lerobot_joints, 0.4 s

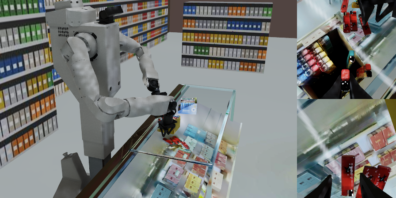R joints -49 -34 78 93 26 3 80, 487 -35 48, -13 9 -99, 51 86 1, 39. L joints 27 67 -70 -125 60 24 -17, 417 130 115, 52 -51 -68, -69 -72 1, 10. Camera 962 -1655 891, -32 88 -34, 94 34 0
{"right_j1.pos": -49.2, "right_j2.pos": -34.0, "right_j3.pos": 77.8, "right_j4.pos": 92.9, "right_j5.pos": 25.9, "right_j6.pos": 2.6, "right_j7.pos": 79.9, "right_grip.pos": 43, "left_j1.pos": 26.8, "left_j2.pos": 67.3, "left_j3.pos": -69.7, "left_j4.pos": -124.9, "left_j5.pos": 60.2, "left_j6.pos": 23.6, "left_j7.pos": -17.0, "left_grip.pos": 11}

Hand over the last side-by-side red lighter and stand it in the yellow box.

{"right_j1.pos": -49.0, "right_j2.pos": -33.8, "right_j3.pos": 78.0, "right_j4.pos": 92.5, "right_j5.pos": 26.3, "right_j6.pos": 2.4, "right_j7.pos": 79.5, "right_grip.pos": 43, "left_j1.pos": 26.9, "left_j2.pos": 66.4, "left_j3.pos": -69.9, "left_j4.pos": -123.9, "left_j5.pos": 59.7, "left_j6.pos": 23.7, "left_j7.pos": -16.9, "left_grip.pos": 0}
